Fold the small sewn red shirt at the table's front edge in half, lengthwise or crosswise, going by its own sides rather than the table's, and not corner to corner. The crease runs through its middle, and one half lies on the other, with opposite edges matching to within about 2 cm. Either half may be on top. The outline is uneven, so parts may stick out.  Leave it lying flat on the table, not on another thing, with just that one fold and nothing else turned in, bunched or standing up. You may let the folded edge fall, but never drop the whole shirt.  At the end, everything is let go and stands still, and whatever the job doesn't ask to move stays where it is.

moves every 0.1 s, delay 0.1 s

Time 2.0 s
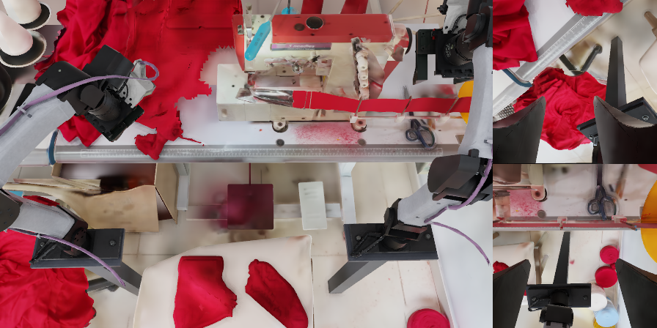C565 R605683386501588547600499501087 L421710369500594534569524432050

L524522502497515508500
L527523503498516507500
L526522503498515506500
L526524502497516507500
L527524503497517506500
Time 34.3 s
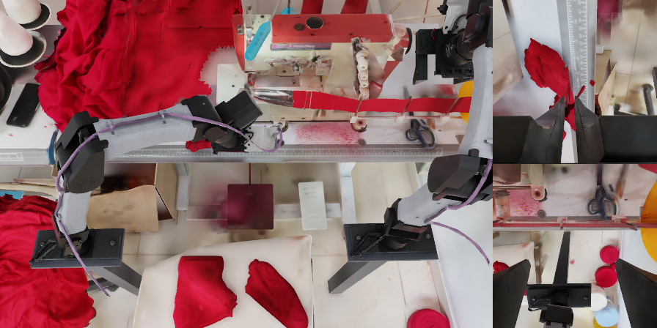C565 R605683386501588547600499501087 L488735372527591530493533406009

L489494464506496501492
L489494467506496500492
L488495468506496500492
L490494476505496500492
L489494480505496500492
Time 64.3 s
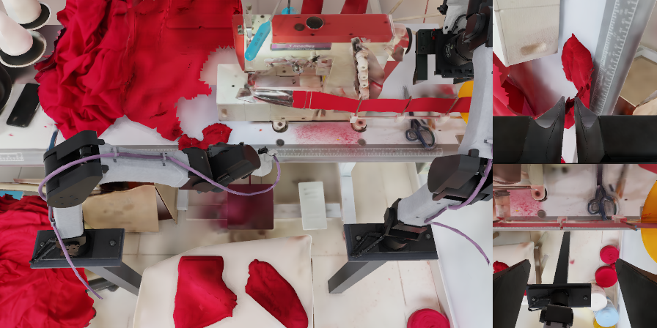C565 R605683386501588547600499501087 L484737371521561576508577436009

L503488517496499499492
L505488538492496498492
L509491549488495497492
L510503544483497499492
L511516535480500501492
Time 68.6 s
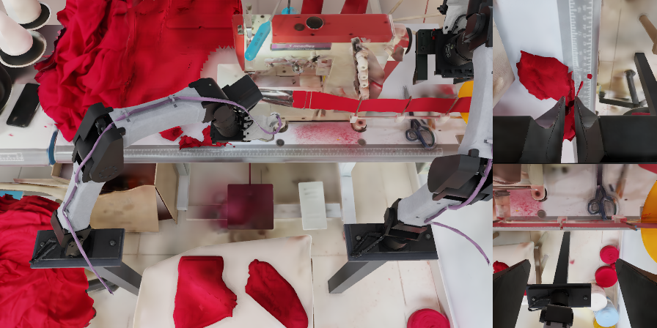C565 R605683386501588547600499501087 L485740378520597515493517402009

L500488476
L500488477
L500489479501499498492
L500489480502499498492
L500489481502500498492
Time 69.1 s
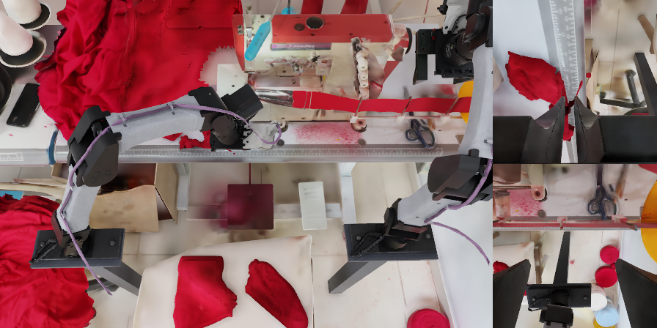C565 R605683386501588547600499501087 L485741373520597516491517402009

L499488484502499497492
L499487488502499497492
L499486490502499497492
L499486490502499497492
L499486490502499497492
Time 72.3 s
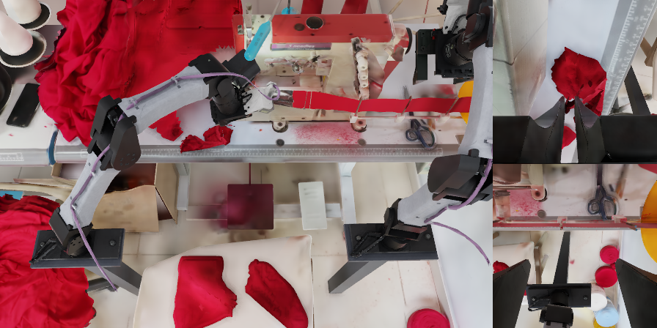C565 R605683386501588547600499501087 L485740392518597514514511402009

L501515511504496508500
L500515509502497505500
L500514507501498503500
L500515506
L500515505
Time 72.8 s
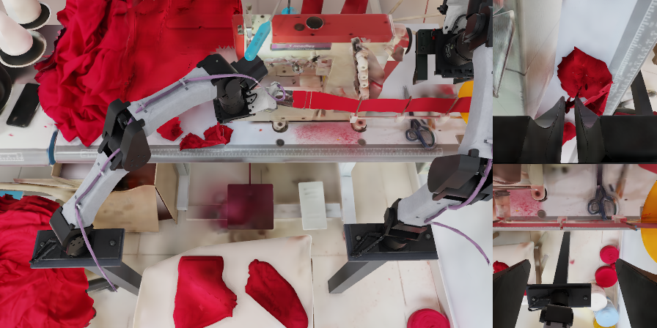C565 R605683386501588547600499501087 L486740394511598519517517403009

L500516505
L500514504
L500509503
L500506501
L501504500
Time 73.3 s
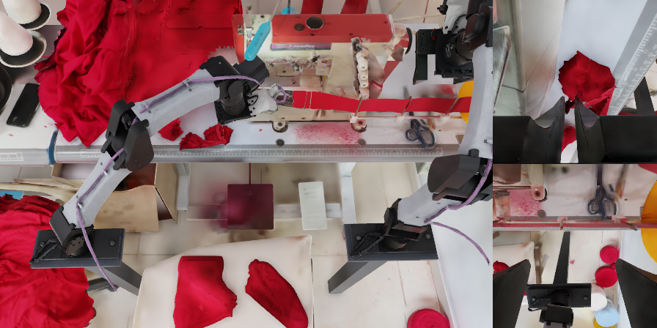C565 R605683386501588547600499501087 L486742395509598519517518403010

L501503499
L501503499
L500502499
L500502499
L501502499
L501502498
L501502499
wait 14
L499501500503500501514
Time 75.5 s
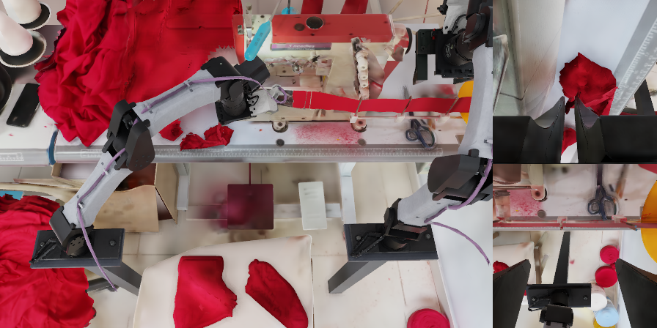C565 R605683386501588547600499501087 L486743395509598519517517403010

L499501502506499501512
L496500501508499503507
L493492505511498504500
L491481508512497503500
L489479509512496503500
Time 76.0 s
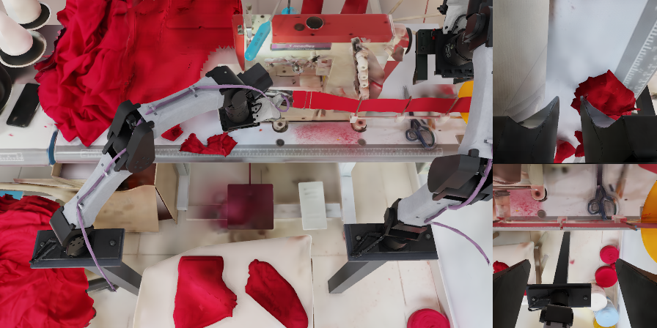C565 R605683386501588547600499501087 L488749393510597520515519403021

L487467506510496503500
L485455504509496502500
L476451498509497501500
L471449494511497497500
L465449489510497497500
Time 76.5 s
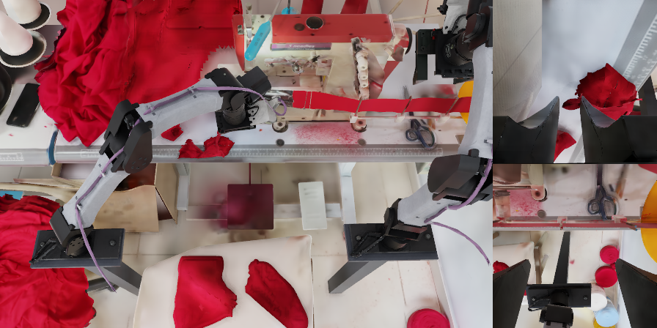C565 R605683386501588547600499501087 L483747391505598521515521403021

L460453488510497498540
L458461488509498498540
L456467489508498499540
L454465492509497500526
L454463494510497500517
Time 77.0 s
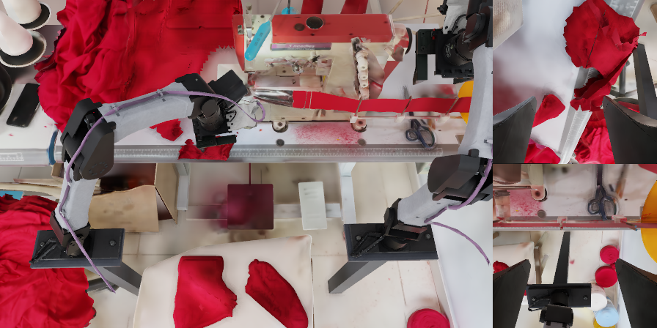C565 R605683386501588547600499501087 L470740383506597523516522404076

L453461495511498501500
L465465500510498500500
L464465501511498501500
L459466499510498502500
L453463496510498502500
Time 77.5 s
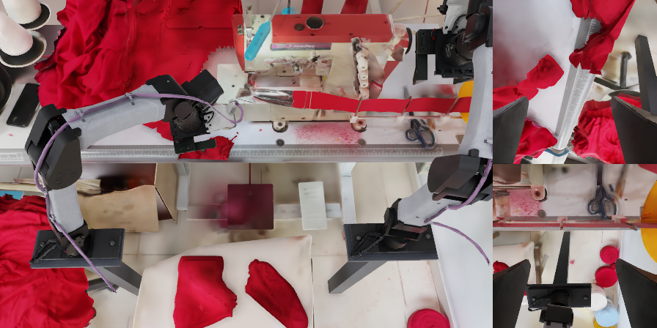C565 R605683386501588547600499501087 L457733379506596526518525405086

L462466500510498502500
L455461498510498502500
L444458495510498504500
L433450494511498504500
L433444497513498503500
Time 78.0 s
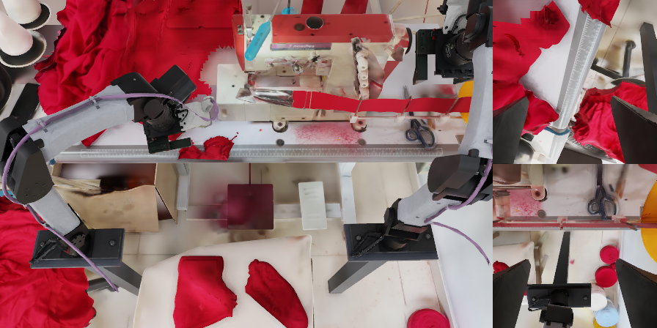C565 R605683386501588547600499501087 L441724376504596529520528406086

L452459499511499503500
L470476501509500504500
L483488500506501504500
L484491500505500504500
L485490500505499504500
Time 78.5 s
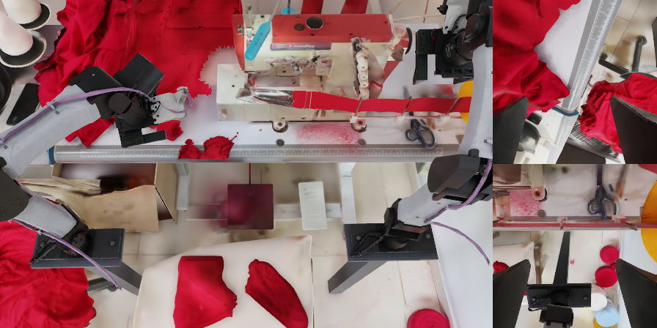C565 R605683386501588547600499501087 L431714375505594534521533408086

L485490500505498504500
L487490500505498502500
L491492501504499501500
L495496500
hold
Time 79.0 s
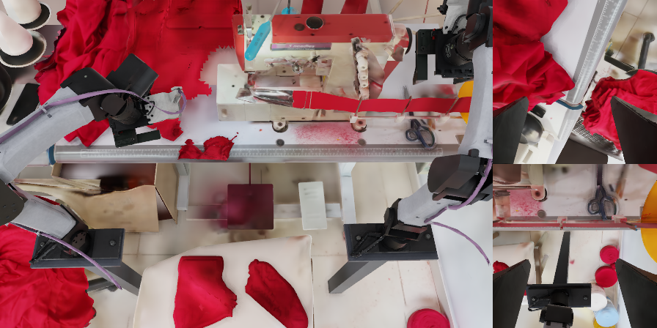C565 R605683386501588547600499501087 L427711375502592538521537410086

hold
hold
hold
L512510495499502501460
L522520491497503501460
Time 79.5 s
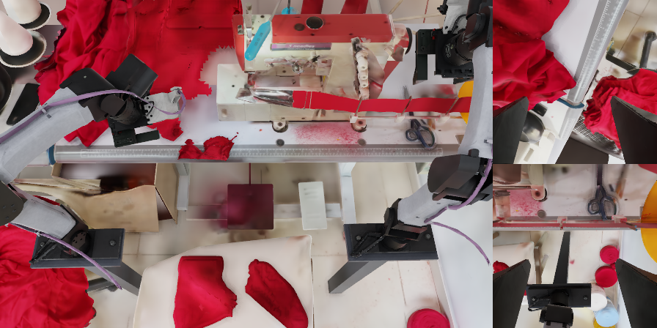C565 R605683386501588547600499501087 L427712375501592539520538410077

L530526489496504502460
L533531489495503502460
L534533488495502502461
L533532488495502502482
L534532490495502502500
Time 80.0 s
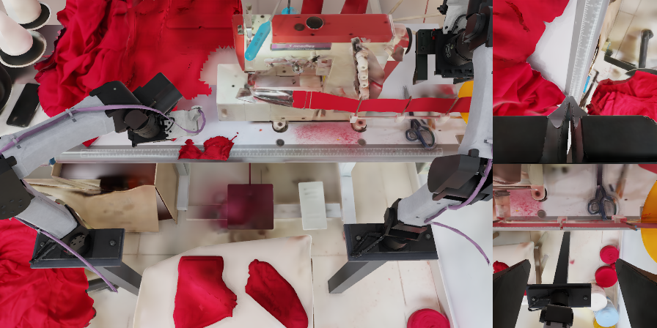C565 R605683386501588547600499501087 L437721371501594534511534407000

L535533491495502502500
L535533491495502502500
L536531493495502501500
L539530495495502500500
L538523498496501499500
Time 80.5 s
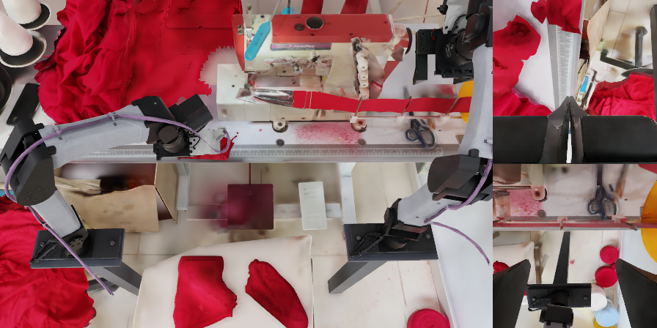C565 R605683386501588547600499501087 L449734367497596529503529404000

L542521498496501497500
L544521499496500496500
L540520498496500496500
L534521497496500497500
L530520497496500497500
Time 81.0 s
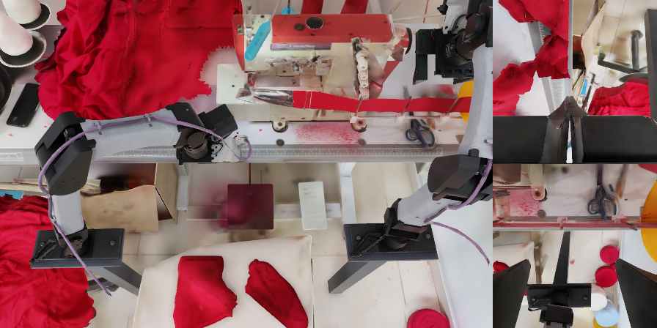C565 R605683386501588547600499501087 L460742367496597525500525403000

L529518497497500497500
L526517497497500497500
L523513497497500497500
L520512498498500496500
L518512498498500496500
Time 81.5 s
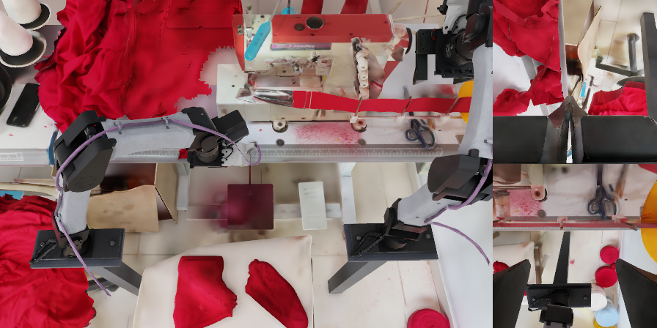C565 R605683386501588547600499501087 L466748367495597523499523403000

L516513498498499497500
L514514497498499498500
L514515497
L514513497498500498500
L512511496
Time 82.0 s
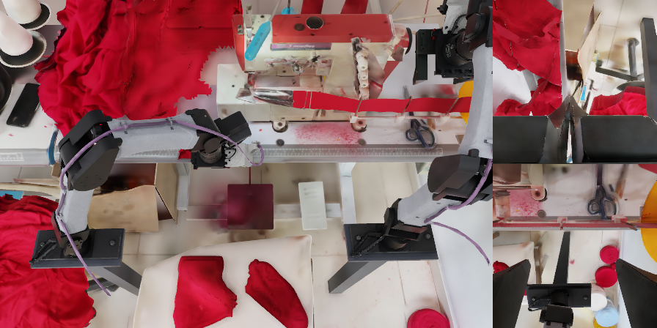C565 R605683386501588547600499501087 L467751368497597523499523403000

L511509496
L512507496498499498500
L512507496498499497500
L512507496498500497500
L512506496498500497500
L509505496
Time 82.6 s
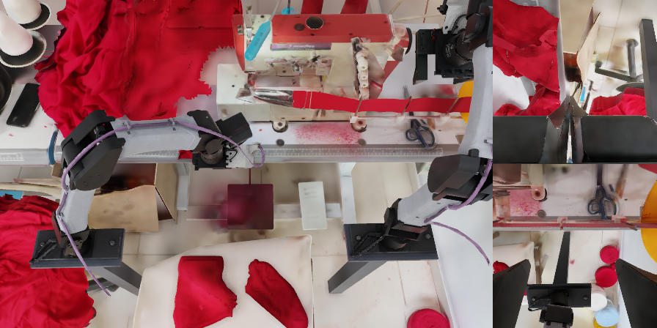C565 R605683386501588547600499501087 L468752368497597522499522402000

L507502498
L504500500
L503500501
hold
hold
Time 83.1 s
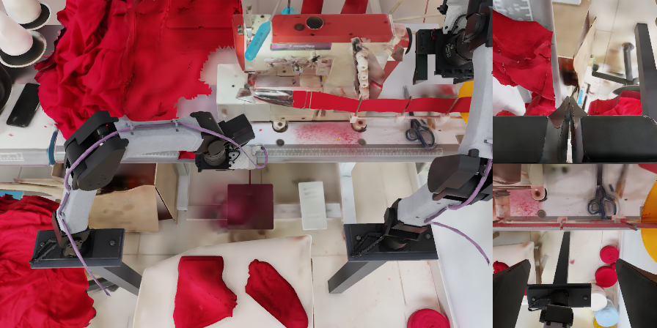C565 R605683386501588547600499501087 L470753367499598521500521402000

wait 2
L500501505500502501500
L501502509499504501500
L501502513498504501500
L500502514498503501500
L496501512
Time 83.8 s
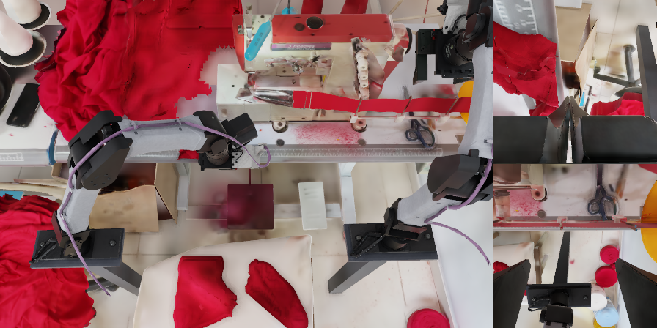C565 R605683386501588547600499501087 L473754368500598520498520402000

L494500511
L493499511
L494499513
L493500514
L493500514
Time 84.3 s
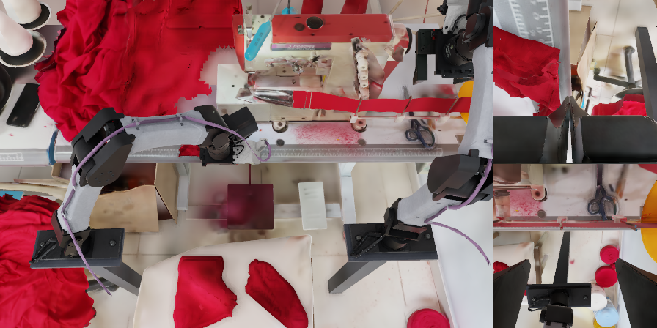C565 R605683386501588547600499501087 L473754371501598519498519402000

L492500514
L492500511
L492500508
L493500505
L493499505
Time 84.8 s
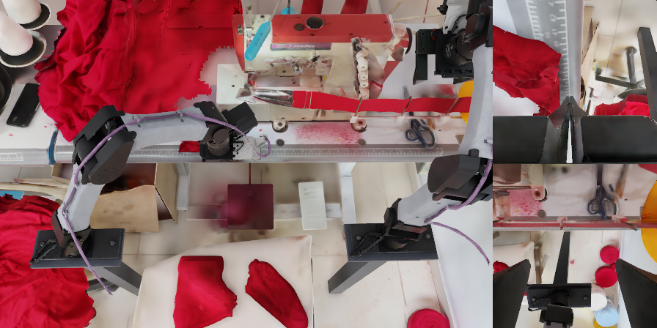C565 R605683386501588547600499501087 L473755374501598519498519402000

L493499505
L494500504
L496500503
L498500501
hold
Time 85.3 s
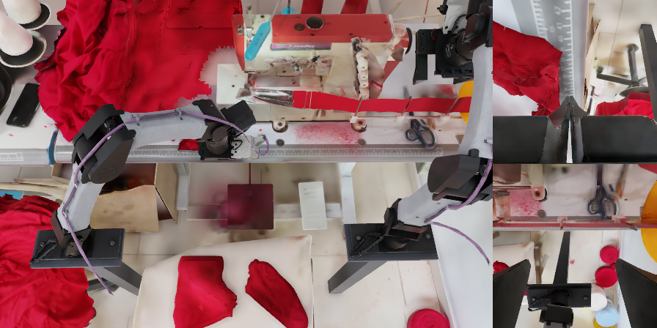C565 R605683386501588547600499501087 L472754375500598518497518402000

hold
hold
L499495493
L498490486
L492475482503499499500
L486459479506498498500
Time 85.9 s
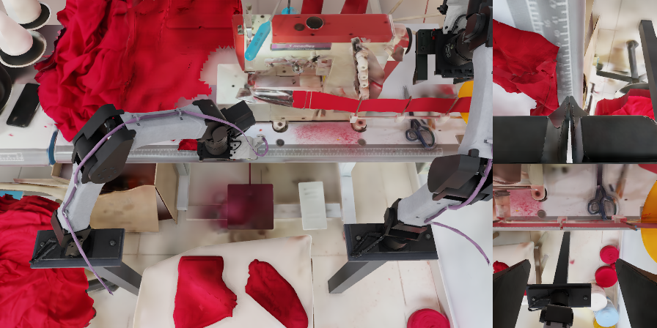C565 R605683386501588547600499501087 L471754374497598518496518402000

L479444482508496496540
L475438487509495495540
L466442492509493495540
L458447495509491495540
L451453498508489495540
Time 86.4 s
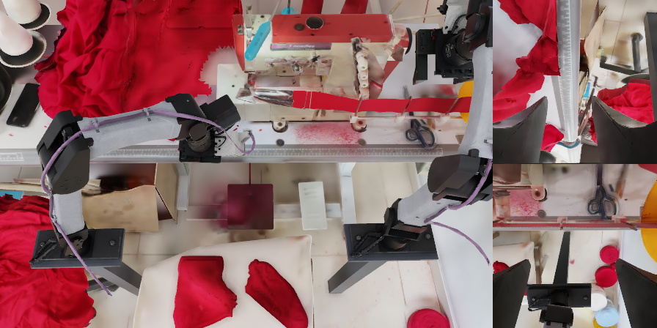C565 R605683386501588547600499501087 L461734369499597525499525403055

L447455501508488495522
L450463501508490495505
L455471501507492496500
L460478500505494497500
L472486499503496499500
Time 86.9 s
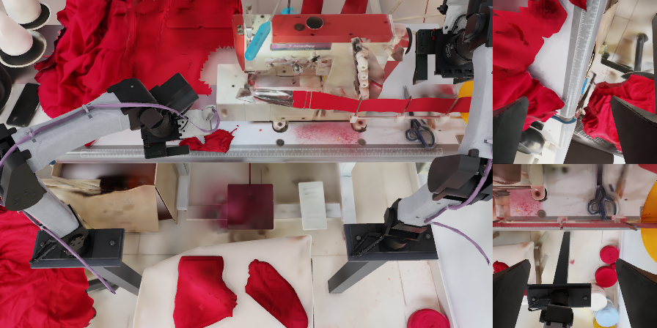C565 R605683386501588547600499501087 L442718371501594534514534407086

L476490499502498499500
L478492498502498499500
L477492498502498499500
L480492497
L483493497502499499500
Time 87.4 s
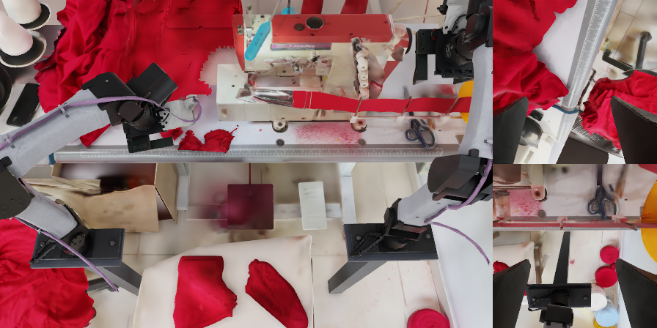C565 R605683386501588547600499501087 L434714373500593537519536409086

L486495496
L487496495
L487496496
L487497496501500499500
L489497495
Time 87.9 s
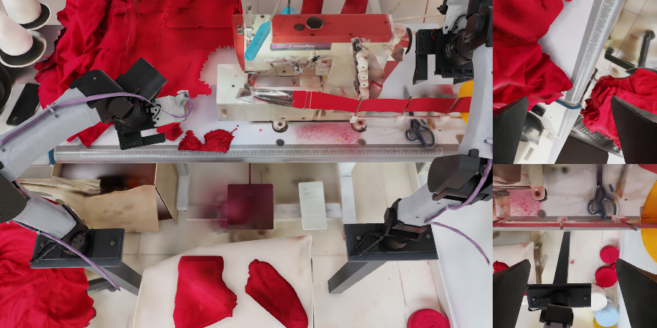C565 R605683386501588547600499501087 L430712374500592538520537409086

L492498494
L495499494
L496500493
L496500493
L496500493
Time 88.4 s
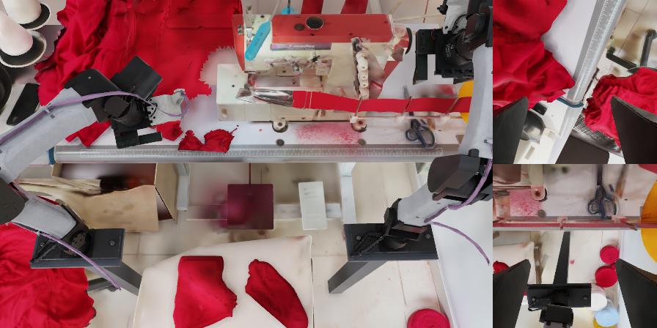C565 R605683386501588547600499501087 L428711374500592539520538410086

L498499495
L499500497
L500501498
hold
hold
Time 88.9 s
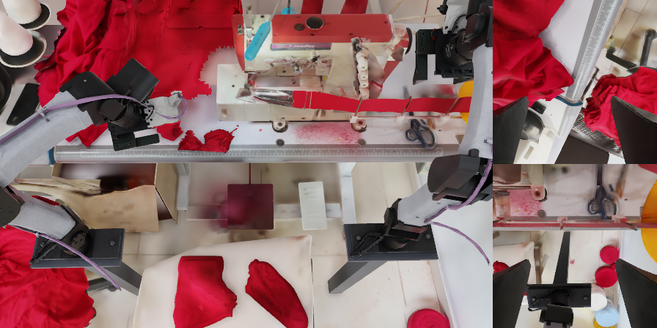C565 R605683386501588547600499501087 L427711373500592539520538410086

hold
hold
hold
hold
hold
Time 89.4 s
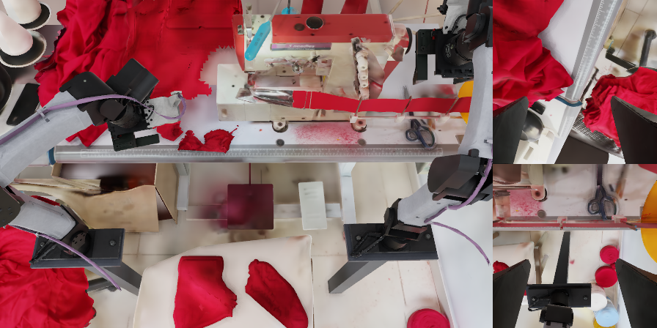C565 R605683386501588547600499501087 L427711373501592539520538410086

hold
hold
hold
hold
hold
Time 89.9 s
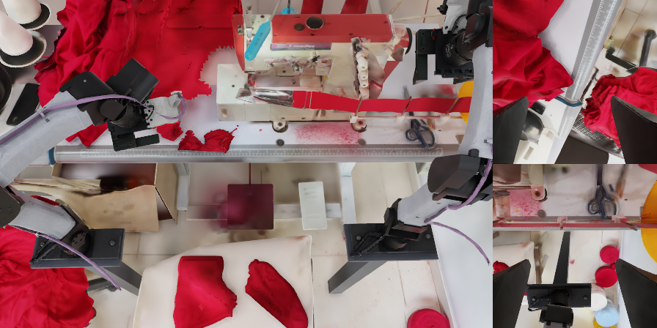C565 R605683386501588547600499501087 L427711373501592539520538410086

hold
hold
hold
hold
hold
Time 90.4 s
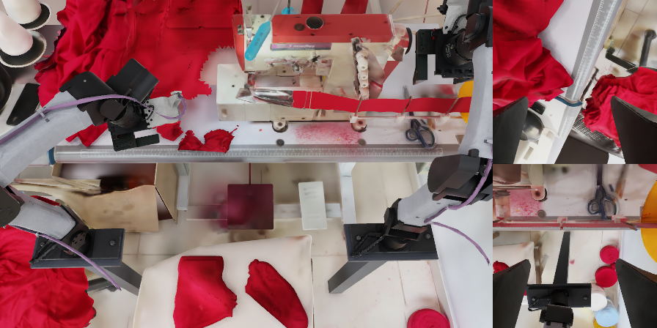C565 R605683386501588547600499501087 L427711373501592539520538410086

done
